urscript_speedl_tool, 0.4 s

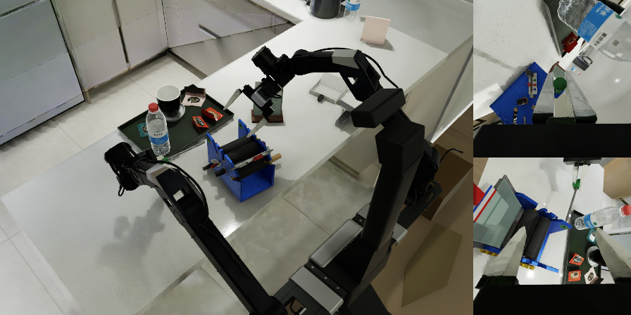R 2 931 961, -71 57 -40, -70 -52 49, 98. L -232 1030 884, 27 53 80, -39 -70 60, 15. Camera 1148, 0 75 66, 100 0 0

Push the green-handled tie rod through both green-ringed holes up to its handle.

speedl(in_tool([0.000, 0.000, 0.000, 0.00, 0.00, 0.00]), a=5) # right
rq_move(0) # right
speedl(in_tool([-0.017, -0.002, 0.014, -0.01, -0.03, 0.01]), a=5) # left
rq_move(255) # left
